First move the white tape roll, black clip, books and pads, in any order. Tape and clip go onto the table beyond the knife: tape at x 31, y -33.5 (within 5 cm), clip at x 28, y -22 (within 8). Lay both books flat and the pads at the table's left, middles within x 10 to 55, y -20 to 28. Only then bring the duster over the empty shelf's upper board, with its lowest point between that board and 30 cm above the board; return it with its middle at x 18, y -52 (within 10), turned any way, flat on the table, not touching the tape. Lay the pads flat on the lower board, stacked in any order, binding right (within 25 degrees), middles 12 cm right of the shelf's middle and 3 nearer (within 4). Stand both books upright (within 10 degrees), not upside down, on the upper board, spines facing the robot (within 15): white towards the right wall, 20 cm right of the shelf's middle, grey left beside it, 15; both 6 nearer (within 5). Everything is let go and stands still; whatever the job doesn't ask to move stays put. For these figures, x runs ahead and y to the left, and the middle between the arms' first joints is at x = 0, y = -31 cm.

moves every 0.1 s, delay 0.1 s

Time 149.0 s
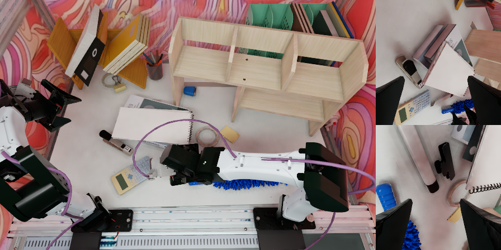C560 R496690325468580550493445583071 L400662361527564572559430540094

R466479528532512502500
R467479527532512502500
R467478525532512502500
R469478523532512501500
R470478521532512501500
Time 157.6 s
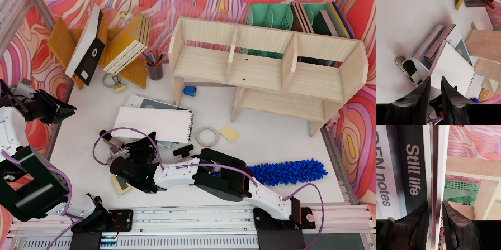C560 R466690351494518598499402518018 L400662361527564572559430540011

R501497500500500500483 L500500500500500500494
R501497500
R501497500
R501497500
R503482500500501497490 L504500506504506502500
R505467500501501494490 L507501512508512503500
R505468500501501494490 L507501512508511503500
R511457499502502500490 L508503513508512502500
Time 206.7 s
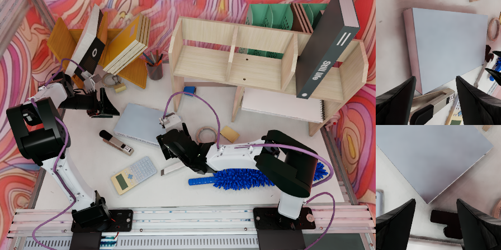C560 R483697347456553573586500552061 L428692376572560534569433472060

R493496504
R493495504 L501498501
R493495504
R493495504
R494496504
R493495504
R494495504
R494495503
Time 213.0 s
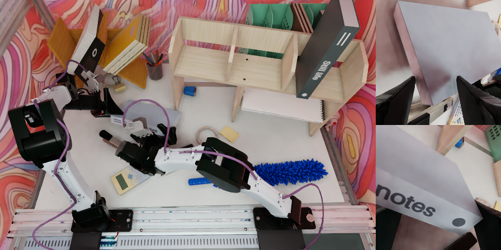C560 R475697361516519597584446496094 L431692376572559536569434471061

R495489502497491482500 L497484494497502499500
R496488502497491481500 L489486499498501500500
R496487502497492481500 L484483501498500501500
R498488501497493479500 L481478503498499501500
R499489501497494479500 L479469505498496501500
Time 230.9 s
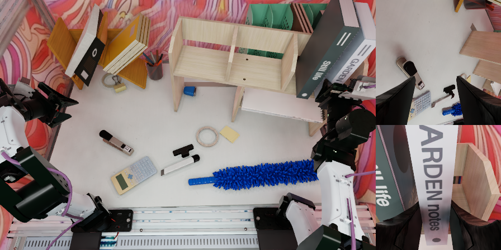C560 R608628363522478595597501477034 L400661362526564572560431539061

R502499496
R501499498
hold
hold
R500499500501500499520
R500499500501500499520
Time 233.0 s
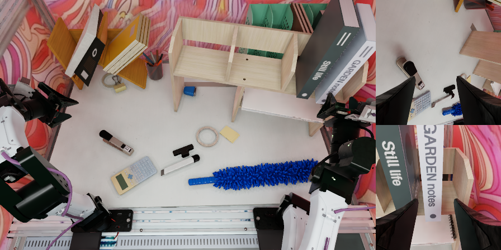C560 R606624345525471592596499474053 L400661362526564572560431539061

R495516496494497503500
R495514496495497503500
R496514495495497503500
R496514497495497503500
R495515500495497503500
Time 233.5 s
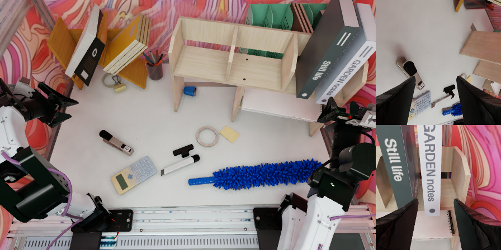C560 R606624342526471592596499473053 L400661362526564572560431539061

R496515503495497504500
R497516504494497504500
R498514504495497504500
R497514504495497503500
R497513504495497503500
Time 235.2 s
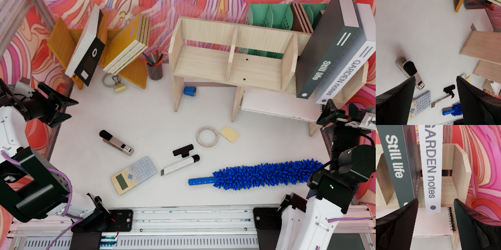C560 R605625341525473593597500474053 L400661362526564572560431540061

R499509503497498502500
R500507503497499502500
R500505502
R500504502
R500503502
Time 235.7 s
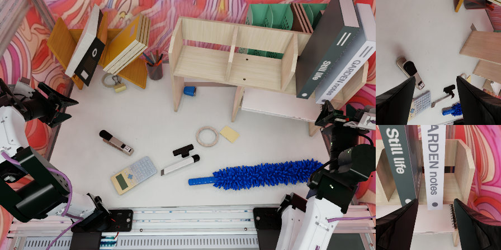C560 R604627342524475594597500475053 L400661362526564572560431540061

R500502501
R501501501
hold
hold
hold
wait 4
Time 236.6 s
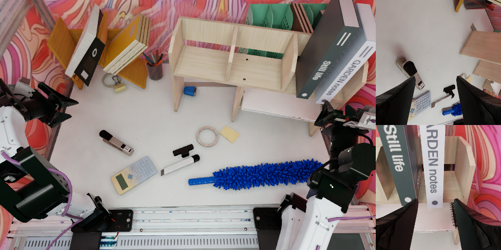C560 R605628342524477594597501475053 L400661362526564572560431540061

R500497499
R500497499
R500497500
R499497500
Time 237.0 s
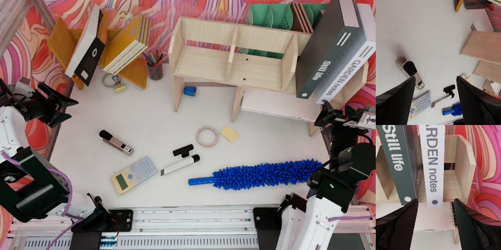C560 R605629342524477594597501475053 L400661362526564572560431540061

done
